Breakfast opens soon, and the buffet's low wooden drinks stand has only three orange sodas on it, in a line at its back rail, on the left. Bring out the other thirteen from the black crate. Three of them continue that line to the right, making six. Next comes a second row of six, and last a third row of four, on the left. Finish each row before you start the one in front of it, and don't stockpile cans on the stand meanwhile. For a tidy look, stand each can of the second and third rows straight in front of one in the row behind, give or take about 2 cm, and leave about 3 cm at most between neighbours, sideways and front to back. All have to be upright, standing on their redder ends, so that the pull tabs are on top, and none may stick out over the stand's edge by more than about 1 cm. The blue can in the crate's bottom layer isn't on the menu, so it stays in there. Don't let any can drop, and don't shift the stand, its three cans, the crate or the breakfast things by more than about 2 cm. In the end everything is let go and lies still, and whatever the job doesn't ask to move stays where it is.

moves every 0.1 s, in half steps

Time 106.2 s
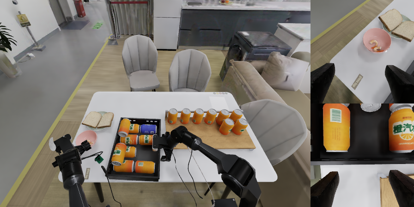C545 R511694345469595508501492600079 L402668331457575550576501565084

R407524461476504527500
R419516470482506524500
R426510475484506523500
R432506477486506522500
R435506480487508520500
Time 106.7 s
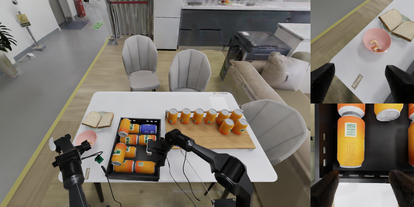C545 R503699339466594497501504600079 L402668331457575550576501565084

R439504483490508520500
R447498490492508519500
R449496491492508519500
R447496490492508519500
R447498487492508519500
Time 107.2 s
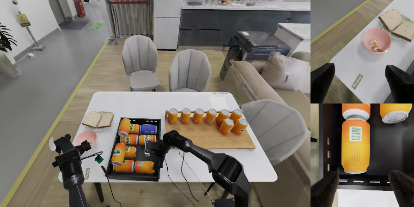C545 R501701336465593493501508600079 L402668331457575550576501565084

R447498487491508518500
R447498487491508518500
R451496492492508519500
R454494494495508519500
R457490497495508519500
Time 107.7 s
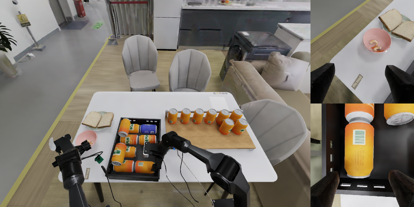C545 R499703335464593491501511599079 L402668331457575550576501565084

R460490497497508518500
R458490498497506518500
R460490497497506518500
R463490499498506516500
R472490501500506513500
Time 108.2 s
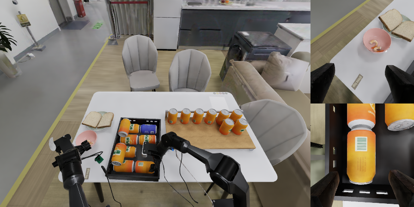C545 R496702334460591489503513599079 L402668331457575550576501565084

R482494504501504508500
R492496504
hold
hold
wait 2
R496520499497500498500
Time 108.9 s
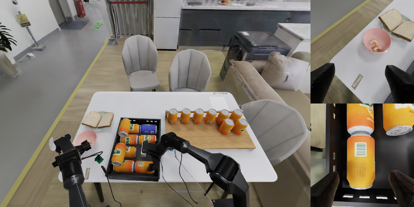C545 R494702334457590490504512599079 L402668331457575550576501565084

R491540495492500494500
R491550493491500493500
R491550488491500493500
R493542489492500494500
R495534491493500492500
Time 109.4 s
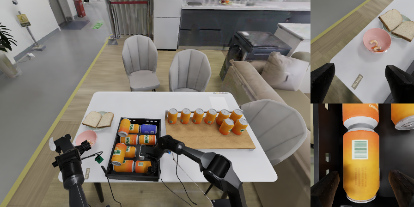C545 R492712333462591485504518598079 L402668331457575550576501565084

R496526492495500494500
R496522492494500495500
R499518492495500496500
R501514493496500495500
R501508493
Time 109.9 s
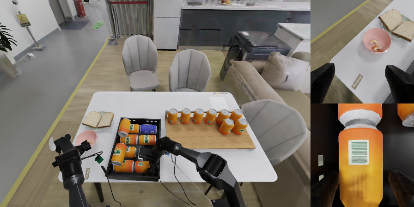C545 R491716332464592483504520598079 L402668331457575550576501565084

R502506494
R504502495497500498494
R504500498498500499494
R504500498
R504498495
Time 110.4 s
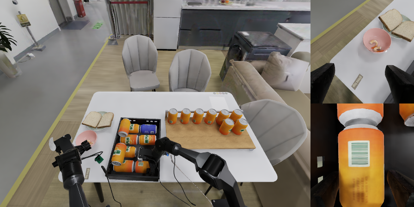C545 R491717332464592483504520598074 L402668331457575550576501565084

R504498495
R504498495
R504498498498500499460
R502500497498500499460
R502500497500498497460
R501500498500500497460
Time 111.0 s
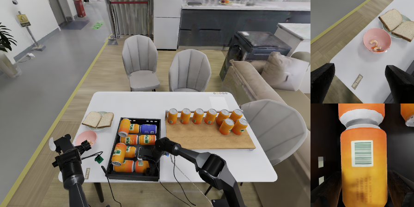C545 R491717331464592482504521598065 L402668331457575550576501565084

R503498500500500500460
R502482504
R501466506
R502444507502500501490
R501426511
R501410518508502509490
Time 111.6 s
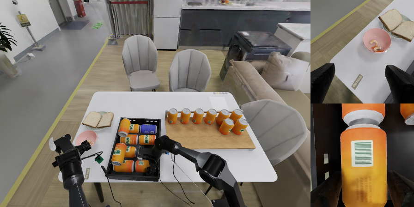C545 R492713331467592481505522598065 L402668331457575550576501565084

R501400521512504514490
R504400521515508517490
R504404521517508518490
R501430516512506514490
R500458510508504509490
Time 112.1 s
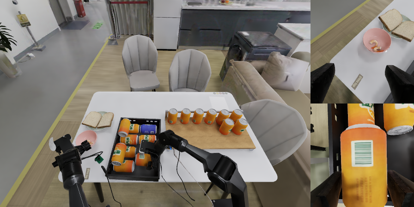C545 R493699334461591488506516599065 L402668331457575550576501565084

R498476509505502506490
R497480508504502505490
R495478509505502506490
R495476509505502506490
R495478509505502506490
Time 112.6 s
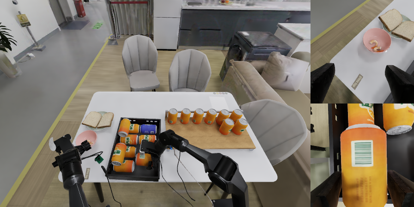C545 R494698334460591488506515599065 L402668331457575550576501565084

R494484508504502505490
R495490506
R494494505
R494494505
R495496504
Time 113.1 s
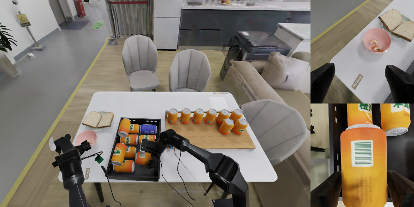C545 R494697334459591490507514599065 L402668331457575550576501565084

R496498502
hold
hold
hold
R521490506508498496490 L515498517497508498500
R541482512516496492490 L529496535492516497500
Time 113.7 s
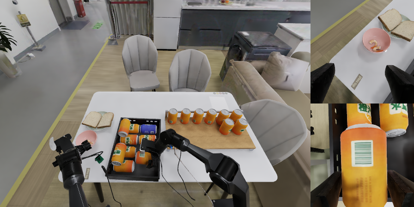C545 R494696335459591491507512599065 L403668332458576550578501563084

R564478519524494486490 L545496553489524494500
R579480526528492481490 L553498559485528493500
R586488529530490475490 L558500563483530492500
R590494531529490472490 L558502563483530492500
R593500534527490468490 L558504563483528492500
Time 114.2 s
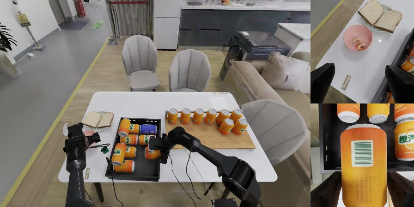C545 R508689340468594508502493600065 L413667345471582550588503547084

R594506535527490465490 L558506563483528492500
R595510541527492462490 L558506563485526493500
R595514544525492461490 L558506563485526493500
R597518548525492458490 L559504561486524495500
R598520550524490456490 L559500558488524496500
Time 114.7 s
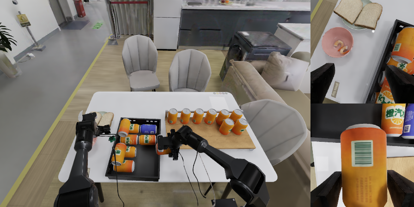C545 R523687348484596523495476597065 L423669359482587546595503531084

R598520553524490453490 L561496555491524495500
R598520553522490452490 L562490553492522497500
R600520554519490449490 L564488552492522497500
R601516556520490448490 L564488552494522495500
R603514557519490446490 L562496551494522495500
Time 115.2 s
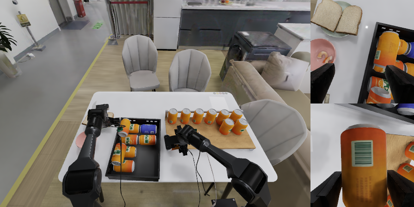C545 R538688357504593535483466592065 L434670374490590543599503516084

R604514555518490443490 L560502549492522497500
R607510555517490439490 L557512547492520497500
R607508555516488437490 L554516544491518495500
R608506553515488435490 L549522541491516495500
R611502553513488431490 L549524538491514495500
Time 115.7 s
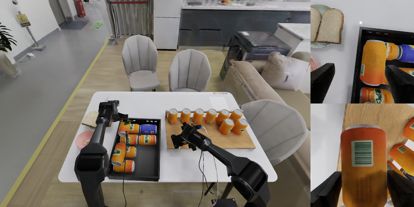C545 R554687366525585546468462587066 L443679387497593538600502504084

R612496551512488429490 L544522529491512495500
R612488551514488427490 L540518523492512497500
R610480550512486426490 L535508514494510498500
R606474552512486426490 L529500508495508496500
R602470551512484423490 L522484497498506496500
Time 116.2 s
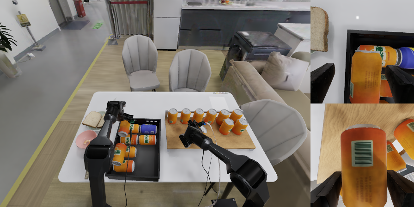C545 R569684375545571555450468581066 L448689394499595532600502498084

R601466553510484422490 L516472489
R597466558510486422490 L514462485
R595464561510486422490 L512460484
R592474564508488428490 L513460483
R589482564507490432490 L513462483
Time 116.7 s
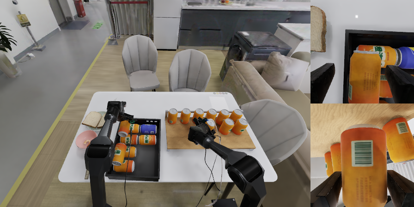C545 R584682385558552562436481575066 L448689394500595531600501497084

R582494561505494441490 L511464486
R572500551503496447490 L507472491
R559496541504498455490 L504486495
R550494531505498461490 L501496498
R543490526505500464490
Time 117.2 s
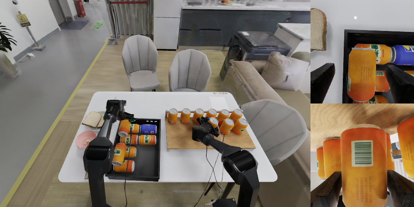C545 R593689392563545563433490574066 L449685393501595532600500497084

R538486522505500464490
R537482518505500464490
R532474515507500465490
R530472513507500468490
R529474512507500468490
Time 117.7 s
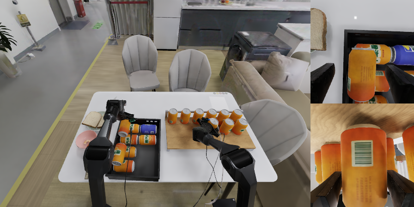C545 R595692394563545563433491574066 L449685393501595532600500497084

R527478511507500468490
R528480509506500466490
R527476508506500466490
R528474506505500468490
R526474505505500468490
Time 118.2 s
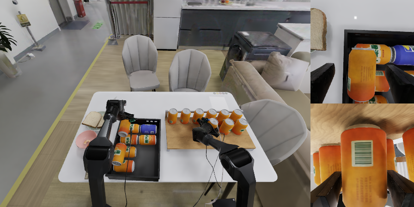C545 R595693395563544564433490573066 L449685393501595532600500497084

R528474504505500468490
R528474504505500468490
R526474505503500467490
R524474501503502470490
R523474500502502474490
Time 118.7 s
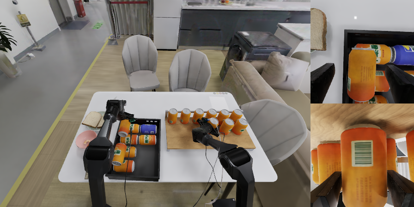C545 R597693396565540564432494573066 L449685393501595532600500497084

R518474499503502480490
R512474501504502485490
R504478501505500491490
R502484501504500495490
R499490502
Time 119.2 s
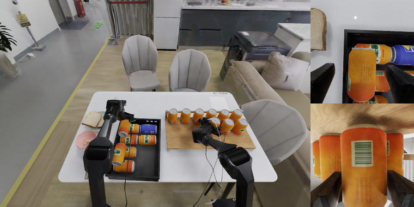C545 R599691396569534564432499573066 L449685393501595532600500497084

R497494500
R497494500
R497494500
R497496500
R497496500
R497496500
R497496500
R497496500
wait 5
L505518504497500500500
L508538506493502499500
L507552508490502500500
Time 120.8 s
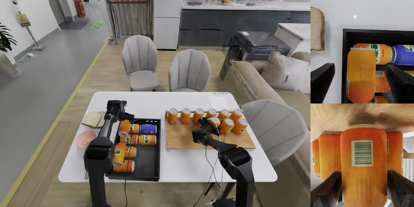C545 R599691396569534565432498573066 L450688393501595530600500496084

L504558508487500500500
L502548507490500500500
L502538507493500499500
L502526507494500501500
L502522507
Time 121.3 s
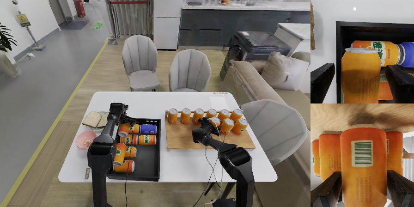C545 R599691396569534565432498573066 L450698393501597523600500496084

R503504500 L501516506497500500500
R506508499 L499514504
R507512501 L500510503
R507518501 L500506503497500500500
R507522501 L500504503497500500490
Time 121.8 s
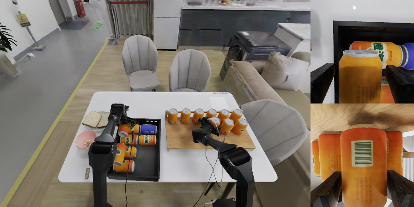C545 R599690396568533565432497573066 L451701394501597522600500496081

R508524499 L500502500497500500490
R508526499497500498518 L500500497497500500460
R507524498496500499518 L500496497497500500460
R507520498496500499515 L500496497497500500460
R507526498 L500498497499500502460
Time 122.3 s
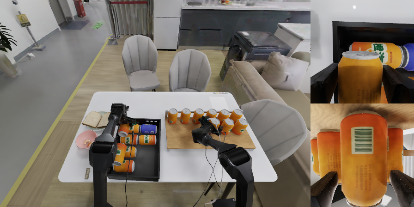C545 R599690396569531565432497573082 L451701394501598522600499496065

R505528496494500501500 L500498497500500500460
R505530496494500501500
R504528498493498502500
R485518483493498502500 L500484497503500500490
R466504469493498502500 L501470498506500499490
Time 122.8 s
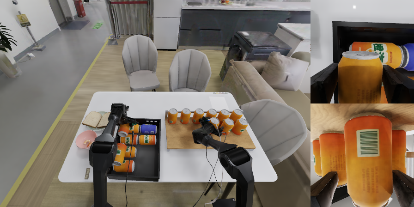C545 R600691395569532565432497574082 L451701394501598521600499496065

R449490458495498504500 L501456498510500500490
R446478456 L500444500513500500490
R458478460 L499440504516500499490
R464478462497492500500 L501434506517500501490
R467474461500484500500 L499430504518500499490
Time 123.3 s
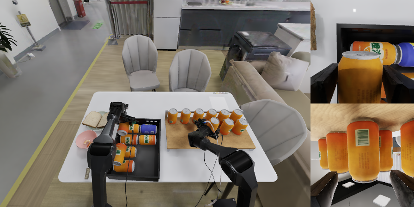C545 R591686388567533567430497571082 L451694393502597525600500496065

R472478471500482500500 L499444504516500499490
R475484483502480501500 L498460506511500499490
R478492493500480503500 L499472507508500499490
R478496496499482502500 L497478508507500501490
R481502498499486502500 L497478510508498499490
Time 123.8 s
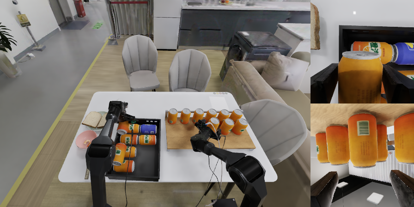C545 R588681384560532573424495564082 L451691393502596527600500495065

R484506501499492502500 L499478512508498499490
R487508500497494500500 L499480512508500499490
R487510500 L500480510507500501490
R487510500 L499486507507500501490
R487510500 L499492507
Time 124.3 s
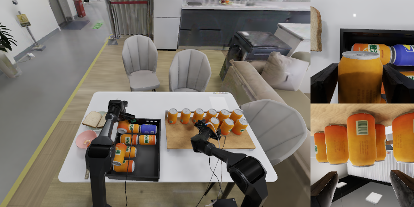C545 R588681384558533574423495563082 L451688394502595530600500495065

R489508501 L499498504
R494506501
R497504500 L498504499
L498504499
L498504499
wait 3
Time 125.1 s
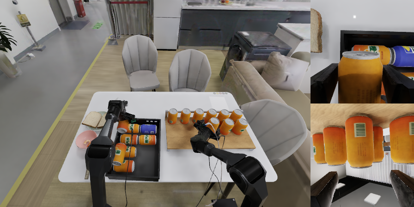C545 R587682384557533575422495562082 L451688394502595531600500495065

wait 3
R517496498503506512500 L522492507508504499490
R536490495506512522500 L545484514517510498490
R556482493511518534500 L565472520524514498490
R568476487514524541500 L580464524528518496490
R569476483516526545500 L584460525532518495490
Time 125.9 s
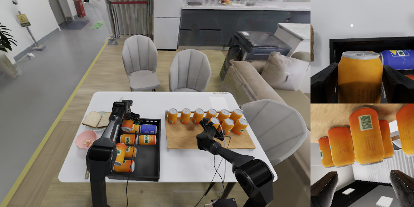C545 R595679383558539571429481568082 L460685397505591541599500488065

R568478481517526546500 L583460524532516495490
R562478479518524545500 L584458522533516493490
R559480480520524546500 L584456522535516491490
R554482476520522546500 L584452522535516491490
R551482476522522547500 L586448523536516490490
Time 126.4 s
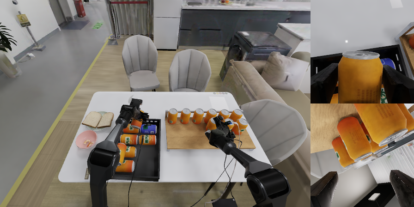C545 R608674378559547566452455575082 L476680399513582556597500477065

R547484476523522546500 L587444522536516490490
R543484477524522547500 L587442522537516488490
R538486477526520545500 L587438519537516485490
R536486477527520546500 L587436519538516484490
R530486478528520545500 L587432519538514484490
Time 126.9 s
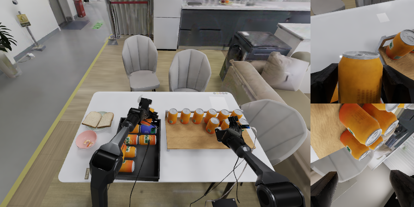C545 R619670371559552562479436574082 L492674401525570567594499466065

R529486479530520546500 L589428519539514485490
R526488480531520544500 L588426517541514483490
R522488482533520546500 L588424517541514483490
R519488485534518544500 L585424518540512481490
R518486486536518545500 L588422517539512479490
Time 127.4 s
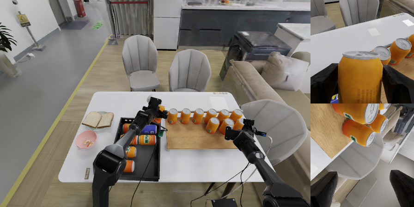C545 R629667362558556559510423563082 L509667402536556575590500456065

R516484489537518544500 L589424519540512478490
R512482491538518542500 L589420519540512478490
R512482494541518542500 L589414519541512476490
R511480496541518542500 L589408516542510475490
R511478499544518541500 L589404516544510473490
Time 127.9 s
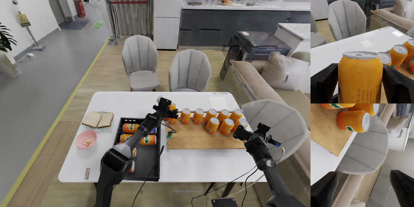C545 R635664354558557558538418543082 L525663403547541578586500448065

R509478502545518540500 L589404513545510472490
R509476505545518540500 L588402507545510472490
R509476507548518540500 L586398503546510470490
R511474509549518538500 L585394498546508470490
R511472509550520536500 L583388494546508467490
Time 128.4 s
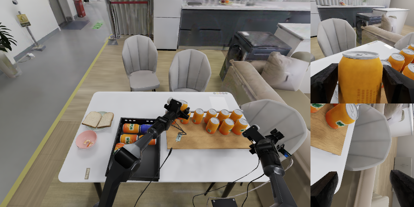C545 R641662347558558557561422518082 L543659404557523579581500441065

R511470511551520535500 L580386488547506466490
R513468513553520536500 L576384483545506462490
R515468514554520534500 L574388476548506461490
R516466515555520533500 L572390470546504460490
R518464516557520531500 L567406466542502462490
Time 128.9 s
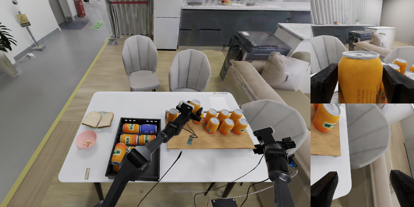C545 R646661341559558556575435489082 L562656401564502577577500436065

R519462518558520530500 L562420462540502465490
R521460516559522528500 L547442466533498470490
R523456516560524527500 L535460471528496474490
R527454514562524525500 L520472480524494478490
R530452513563526523500 L513476487523494480490
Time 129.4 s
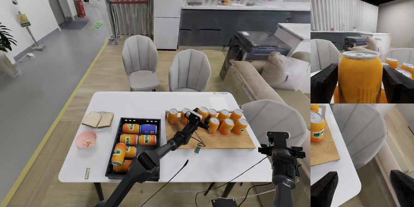C545 R650660336560558556580455460082 L574667396565495576576500435065

R531450512562526521500 L507478491522492482490
R534450511562526521500 L505478494522492482490
R534448511564526519500 L504480495522494482490
R537446511563528516500 L504480498522494482490
R536446513560524511500 L503474500522496482490
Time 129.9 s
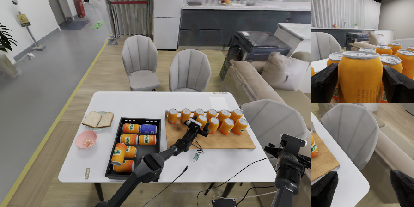C545 R654659331563555555574479437082 L576685396563497577577501437065

R535448514555520507500 L501462498523496480490
R529448518547514501500 L501444496524496478490
R526448522540510498500 L501432496524498478490
R525448527535506494500 L501442496522498482490
R524450528533506493500 L502448494521500483490
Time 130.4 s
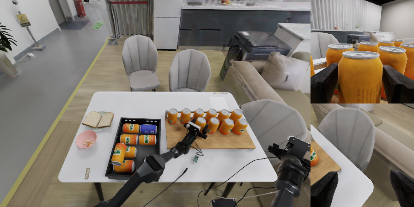C545 R655658329563554555570489430082 L576690397562493578578500438065

R522450530532504492500 L502454494518500486490
R522450530530504490500 L502456494517500488490
R522450530530504490500 L502460494514500488490
R521452529529502489500 L502466494513500490490
R517458523523502490500 L502472494513500490490
